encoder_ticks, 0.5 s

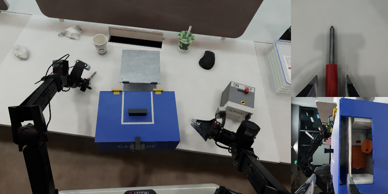R joints -19 73 20 24 -76 59, 278 -222 147, 52 85 -12, 0 -13 -99, 40. L joints 2 132 102 -25 19 27, 572 260 17, 52 -33 -79, -52 -86 1, 40. Camera 4 8 850, 49 -5 -87, -4 -100 4
1832,2878,2280,2321,1180,2714,40,2072,3555,3205,1763,2267,2357,40

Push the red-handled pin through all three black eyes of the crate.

1832,2878,2280,2321,1180,2714,40,2072,3551,3205,1760,2267,2358,0
